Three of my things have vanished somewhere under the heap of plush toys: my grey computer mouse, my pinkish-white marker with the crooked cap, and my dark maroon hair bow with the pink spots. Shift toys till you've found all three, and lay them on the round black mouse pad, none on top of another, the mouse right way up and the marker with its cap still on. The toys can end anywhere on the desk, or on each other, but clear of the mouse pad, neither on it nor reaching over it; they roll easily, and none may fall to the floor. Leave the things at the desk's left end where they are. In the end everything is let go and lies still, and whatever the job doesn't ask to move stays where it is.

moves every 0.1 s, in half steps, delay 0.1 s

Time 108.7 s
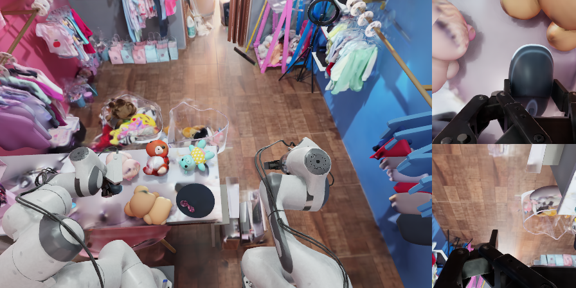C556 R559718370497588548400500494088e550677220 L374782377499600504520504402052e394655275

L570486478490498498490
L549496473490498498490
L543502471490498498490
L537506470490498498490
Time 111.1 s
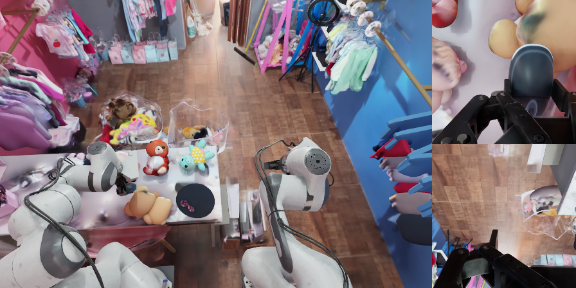C556 R559718370497588548400500494088e550677220 L390778375500600500522500403052e397654272

L498498504
L498498504
L498498504
L498498504
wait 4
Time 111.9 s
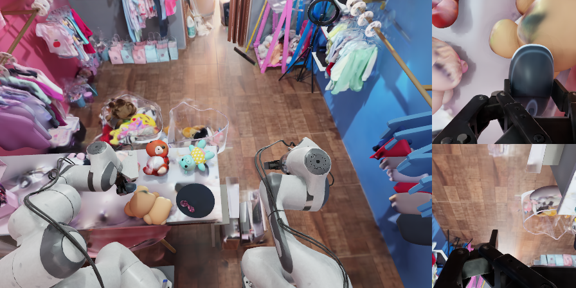C556 R559718370497588548400500494088e550677220 L389778375500600500522500402052e397654272

hold
L528496506
L557492509
L581490513499498502490
L598492514
L603500509497494501490
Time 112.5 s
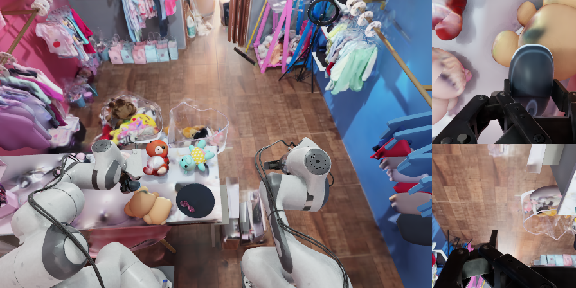C556 R559718370497588548400500494088e550677220 L398776378500600501520501402052e398653273

L601506509497492501490
L597512507497492501490
L596516509497492501490
L596520511499492502490
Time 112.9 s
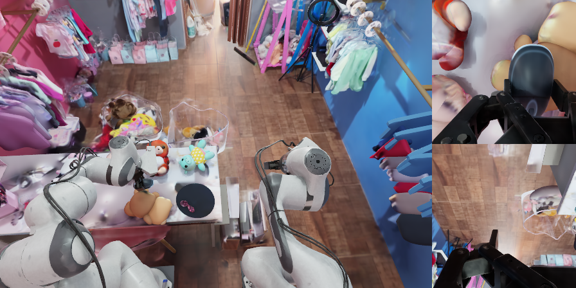C556 R559718370497588548400500494088e550677220 L413776380500600500521500402052e401652277

L594524514502492501490
L591530515502492501490
L589536517502492501490e567490553
L586542518501492503490e578492557
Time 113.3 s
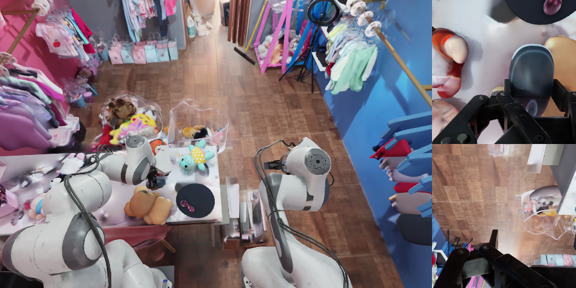C556 R559718370497588548400500494088e550677220 L426779381501600499522499403052e406651282

L583546519500492504490
L581554520500494504490
L577556523502494505490
L573558523502494505490
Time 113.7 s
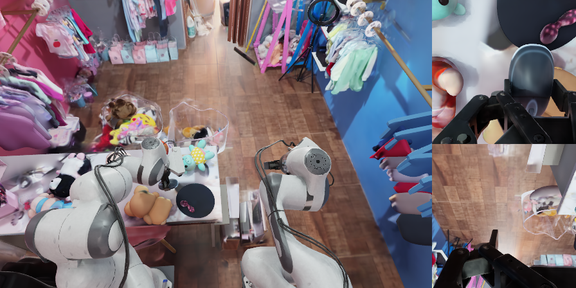C556 R559718370497588548400500494088e550677220 L439785382502600499524498403052e417651289

L570562524502494505490
L568562525502496505490
L565564526502498505490
L563568525502498505490
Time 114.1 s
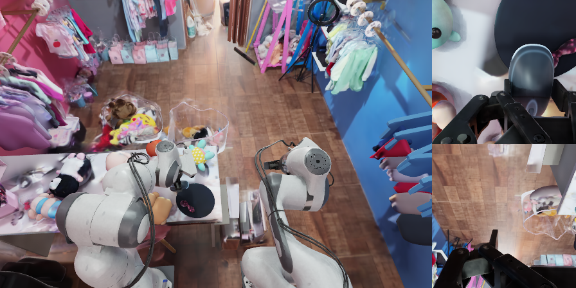C556 R559718370497588548400500494088e550677220 L451793384502600499526498404052e431652297

L559570525504498506490
L539554521504498506490
L524554519502498505490
L516550518
